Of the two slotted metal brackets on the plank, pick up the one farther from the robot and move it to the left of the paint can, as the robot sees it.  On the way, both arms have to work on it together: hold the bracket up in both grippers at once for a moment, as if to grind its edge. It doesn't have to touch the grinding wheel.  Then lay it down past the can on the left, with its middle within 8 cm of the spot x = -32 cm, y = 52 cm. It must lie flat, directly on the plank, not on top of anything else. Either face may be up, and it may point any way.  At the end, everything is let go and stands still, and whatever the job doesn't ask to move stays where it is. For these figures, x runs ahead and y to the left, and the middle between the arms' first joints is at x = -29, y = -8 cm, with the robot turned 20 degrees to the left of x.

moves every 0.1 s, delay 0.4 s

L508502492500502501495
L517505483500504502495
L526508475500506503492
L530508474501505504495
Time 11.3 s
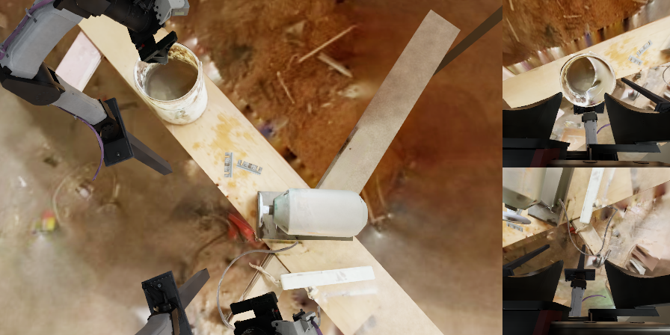C579 R512681201542589517537501407087 L449681363544589515535498406087

L532507474501505503500
L524502482
L524499482502502500494
L527498479503503499494
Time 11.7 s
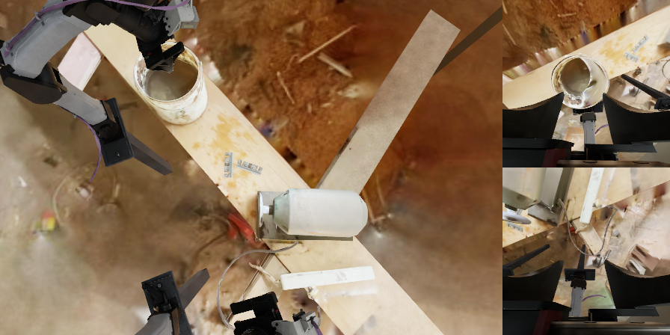C579 R512681201542589517537501407087 L456685353540591509525498403078

L532502474502505500500
L525503481502503500500
L525504481502502500495
L527504479502503499495
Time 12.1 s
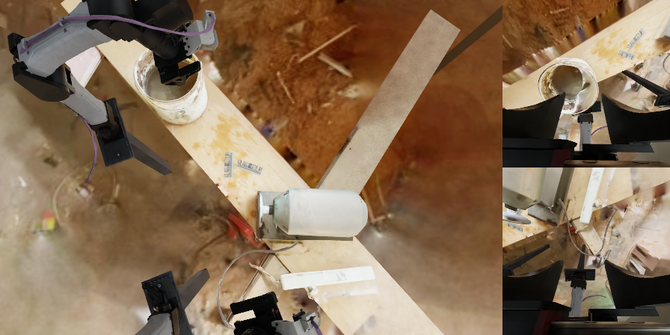C579 R512681201542589517537501407087 L464687345537593507519500402072

L531507473501505500500
L525506480501503499500
L524509481501503499495
L524511480501504499495
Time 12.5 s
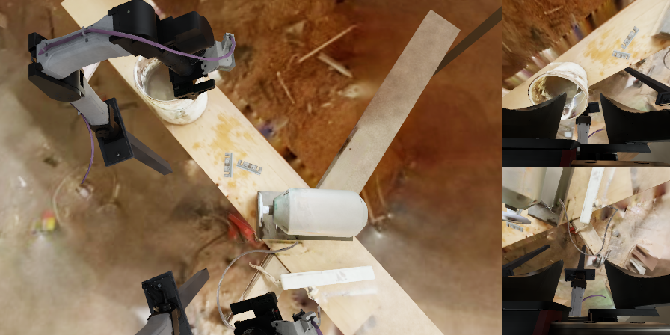C579 R512681201542589517537501407087 L471691337533594505512501401068

L528515475501506500500
L523512480501505500500
L522514481501505500495
L522516481500505499495
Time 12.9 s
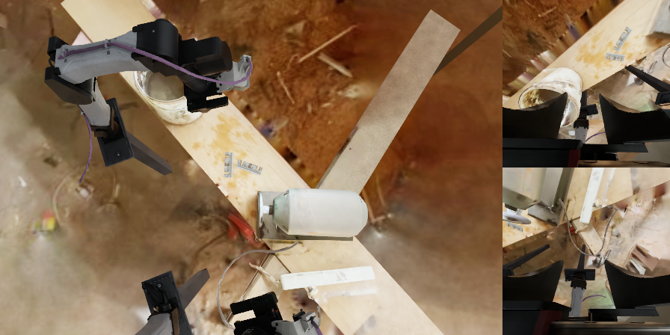C579 R512681201542589517537501407087 L477696331531595503507501400063

L525522477500506500500
L518518481500505500500
L517522481500506501500
L517524481500507501500
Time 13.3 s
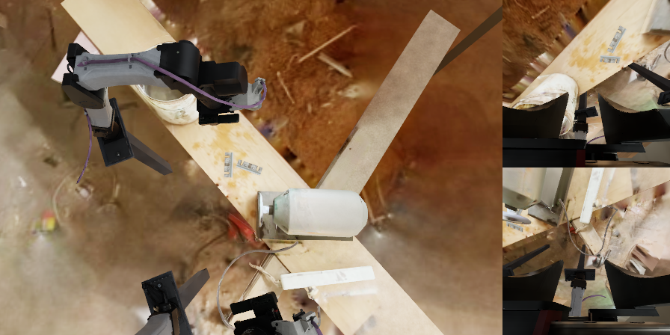C579 R512681201542589517537501407087 L484704324528596501500501400058

L517533477500508504500
L512530481500507505500
L511530481499508504500
L514529480499508502500
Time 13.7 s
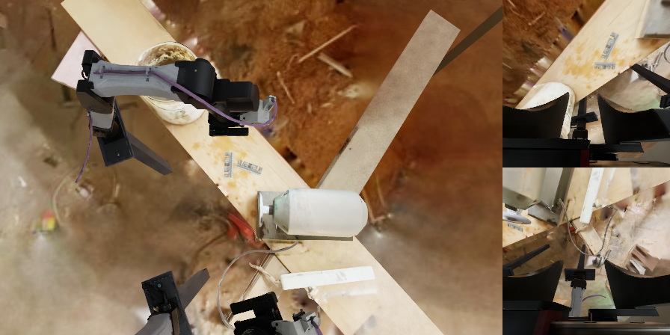C579 R512681201542589517537501407087 L490711318527596500494501400058

L514534476499510504500
L509531479499509505500
L512531478499509504500
L516526477499510502500
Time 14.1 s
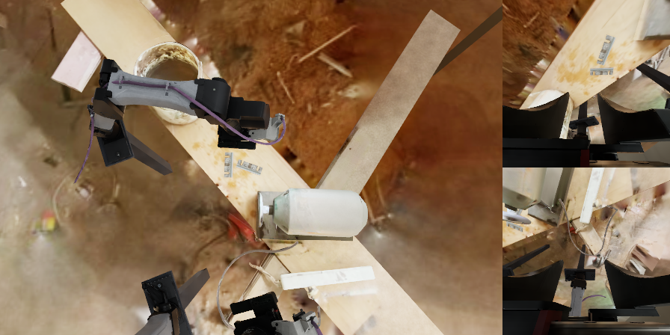C579 R512681201542589517537501407087 L494721313523597499488502401058

L518526475499510501500
L516523477498510501500
L513518481498509500500
L513513485499508499500
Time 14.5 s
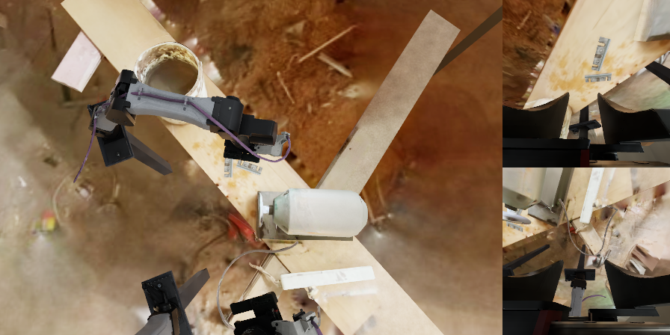C579 R512681201542589517537501407087 L497733307516599499480502402058

L512511487499508499500
L511510488499508499500
L509509489499507500500
L509507490499506499500
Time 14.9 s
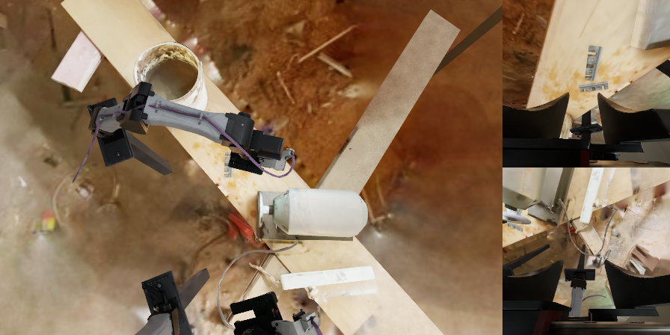C579 R512681201542589517537501407087 L498740304512599498474501403058

L507506490499506499500
L506506490499505500500
L507506490499505500500
L506505491499505500500
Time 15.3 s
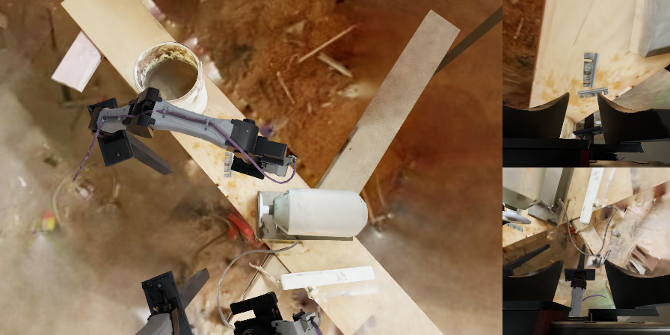C579 R512681201542589517537501407087 L500744302511599498469502405058

L504502492498504499500
L503499493498503499500
L502499493498503499500
L502499493498503499500
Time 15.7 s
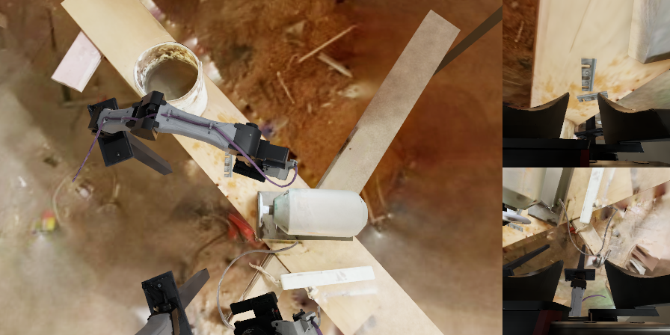C579 R512681201542589517537501407087 L501746301510599498466502406058

L502499493
L502499493
L502499494
L502498493
L502499493
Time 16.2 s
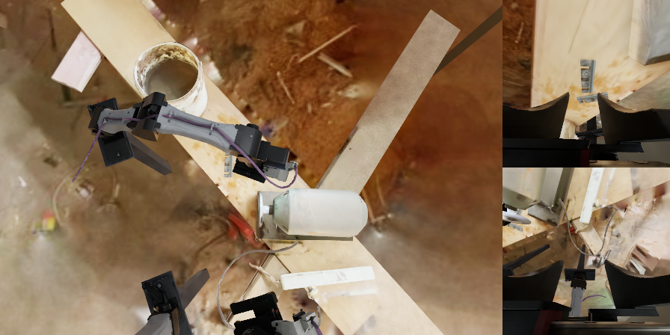C579 R512681201542589517537501407087 L501747301510599498465502406058

L502499493
L502499493
L502499493
L502499494
L502499493
L502499493
L502499493
L502499493
L502499493
L502498494
L502499495
L503499496
L502499496
L502499496
L502499496
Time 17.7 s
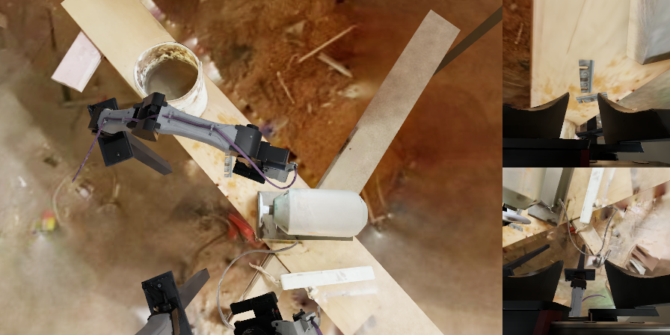C579 R512681201542589517537501407087 L501747300510599498464501407058

L502499496
L502505495500500502500
L500511494500499504500
L500517495500499504500
L498518496500499504500
L498512497500498503500
L498510497
L498510497500499503500
L497512498500499503500
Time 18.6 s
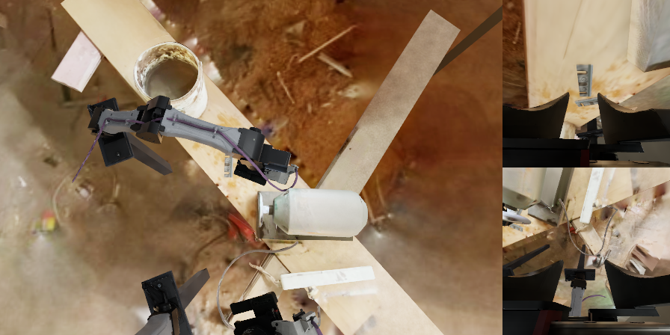C579 R512681201542589517537501407087 L501750300507600498464501407058

L497514498500499503500
L497513498500499503500
L496512497500499503500
L497512498500499503500
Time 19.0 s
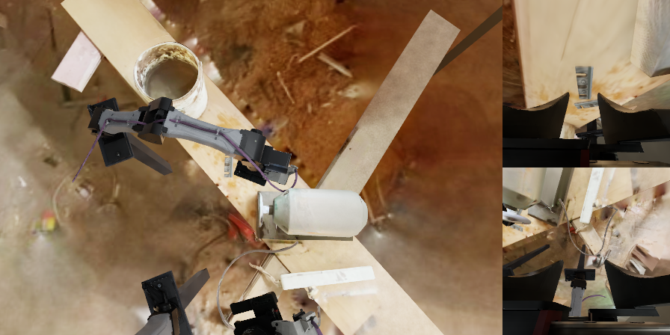C579 R512681201542589517537501407087 L501753300505600499464501407058

L497512498500499503500
L497512498500499503500
L497512498500499503500
L497512498500499503500
L497512498500499503500
L497512498500499503500
L497511498500499503500
L497512498500499503460
L497512498500499503460
L497511499501499503460
L498510500502499502474
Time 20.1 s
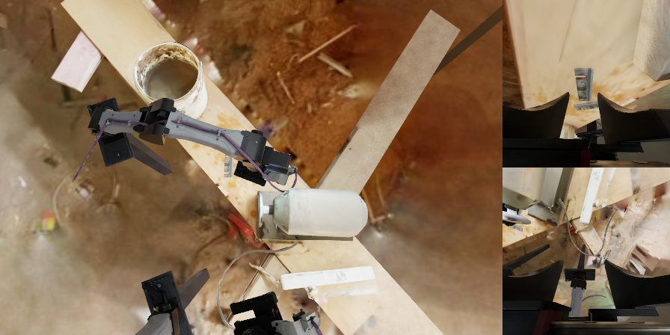C579 R512681201542589517537501407087 L501753300505600498464500407050

L498509500502499502474
L498509500502499502474
R498500510504496499500 L498502500499500500490
R496499520507491497500 L498494501496500498490
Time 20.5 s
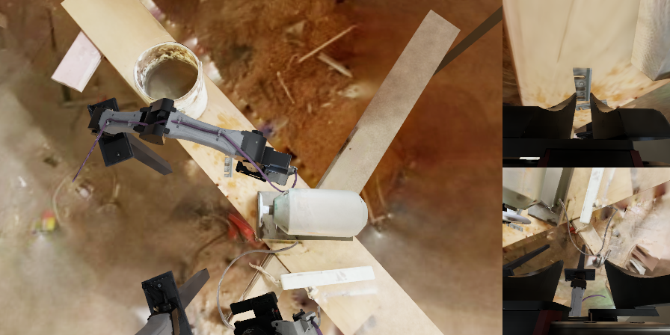C579 R512681201542589517537501407087 L501753299504600498464499407027

R492498532512486495500 L496482503492502494490
R488495542515481494500 L495469505487504490490
R484493547518479493500 L493459506484506488490
R484493549518478493500 L493449509483507486490
R483494549519477494500 L496443508483508483490
R483494550519477494500 L496442506483509481490
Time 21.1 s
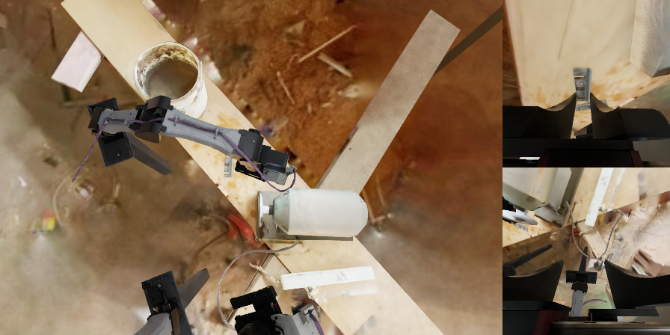C579 R512682208543586528545507411087 L500753299509599493463497407027

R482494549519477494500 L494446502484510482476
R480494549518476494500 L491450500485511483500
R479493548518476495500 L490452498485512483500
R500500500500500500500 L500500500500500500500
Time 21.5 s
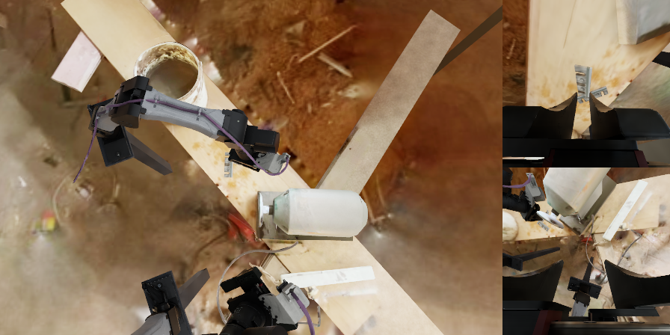C579 R509681224541574554565518426087 L498740303524594474456487411000

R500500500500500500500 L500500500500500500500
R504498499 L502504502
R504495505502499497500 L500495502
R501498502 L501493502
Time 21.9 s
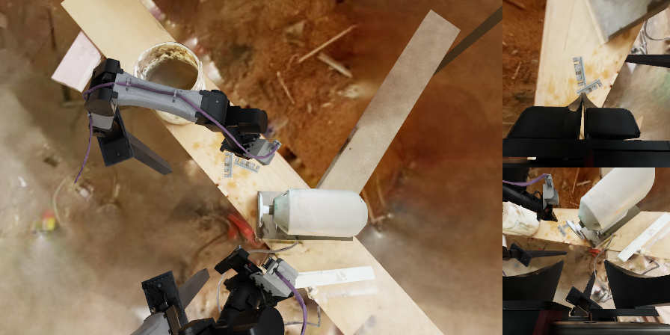C579 R506681234534565568576524440087 L497731303532587463449483416000

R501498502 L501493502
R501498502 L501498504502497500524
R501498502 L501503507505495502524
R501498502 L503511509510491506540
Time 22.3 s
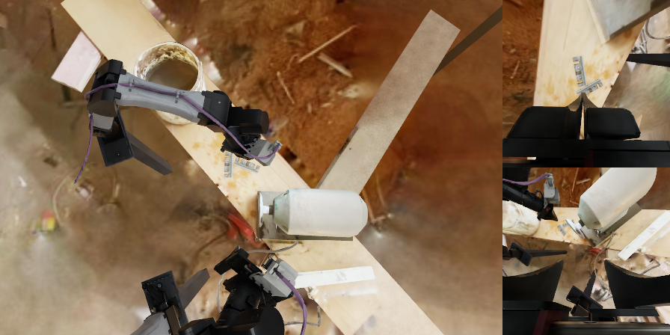C579 R507681233535566566575523438087 L497734303529589465450483415000

R501498501 L504519510514487510525
L507512508511489506514
L509508504512491505511
L511502501513492505510
L513503497513493504506
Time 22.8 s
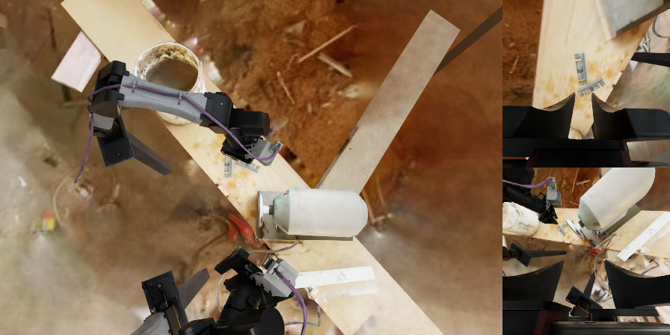C579 R508681233536565567575522438087 L496739304524593472455485412046

L510502499510495502500
L509499501508496501500
L510495501507497501500
L511496498507499501500
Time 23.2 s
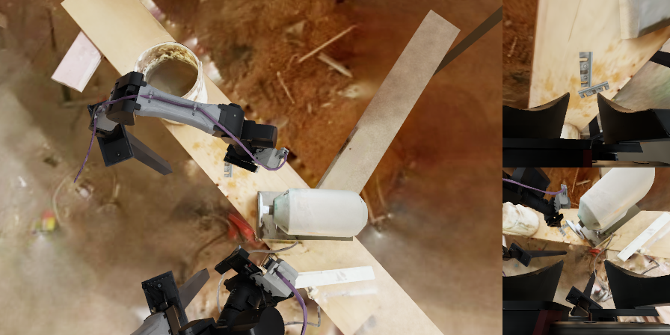C579 R507681233536565567575522438087 L498743303516597484462491408057

L509498495507500501500
L508499495507500502500
L508498497507500501500
L508497500505499499500
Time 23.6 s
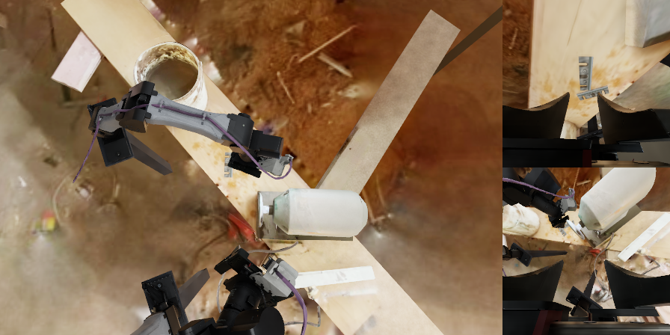C579 R507681233536565567575523438087 L499745302512599490463495407057

L506495502504499498500
L504493503503498498500
L504494503502498498500
L503495502502499498500
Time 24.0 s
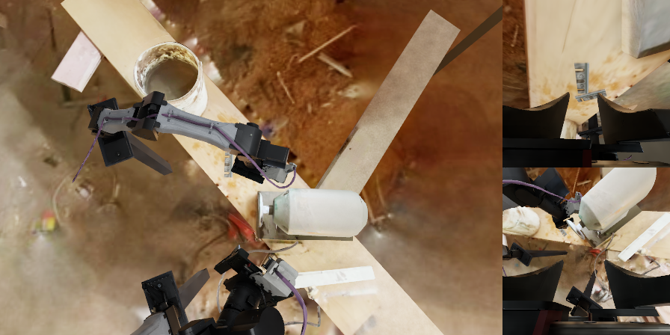C579 R507680233535565567575523438087 L501746300508600495461498408057

L503495502
L502495503
L502495503
L502495503
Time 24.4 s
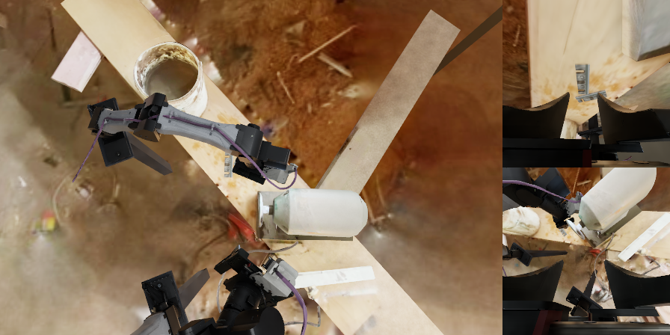C579 R507680233536565567575523438087 L501746300508600495462499408057

L502495503
L502495503
L502495503
L502495503
L502495503
L502495503
L502495503
L502495503
L502495503
L502495503
L503496502
L502496502
L502496501
L502496502
L501496501
L502496501
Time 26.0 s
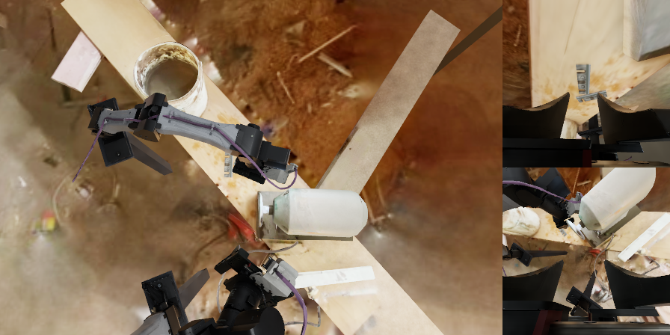C579 R507680233536565567575523438087 L501746300508600496462500408057

L502502502502498501500
L501509502502497503500
L501514502502497503500
L499515502502498503500
L500509502502498501500
L499506503502498501500
L499508503502499502500
L499510503502499502500
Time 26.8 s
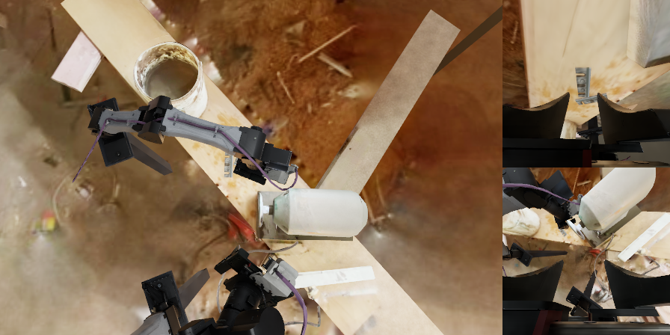C579 R507680233536565567575523438087 L501750300504600497463499407057

L498511503502499503500
L499508503502499502500
L500507503
L500508503
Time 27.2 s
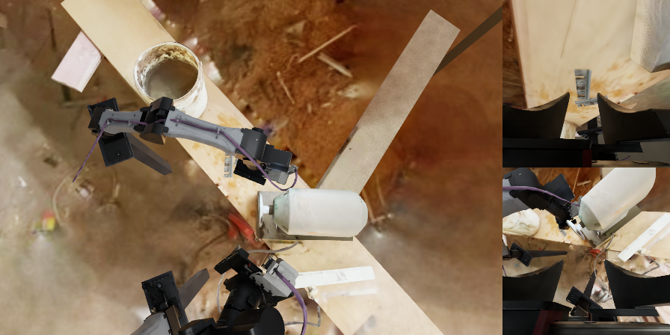C579 R507680233536565567575523438087 L500752300502600498463499407057

L499507503
L499507503
L499507503
L499507503
L499507503
L499507503
L499507503
L499507503
L499507503
L498507503502499502460
L498507502501500502460
L498507502501500502460
L498507502501500502473
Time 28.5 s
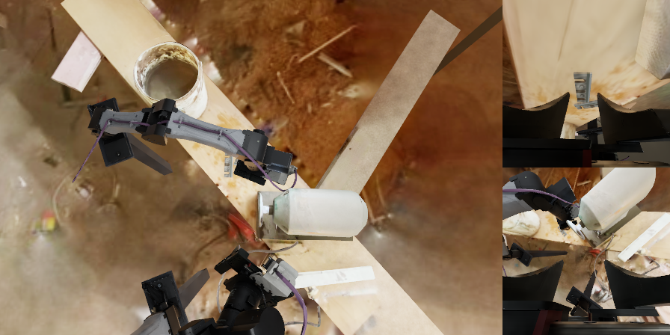C579 R507680233536565567575523438087 L500753301502600499464499407049

L498506502501500502474
L498507502501500502474
L499507502
L498507502
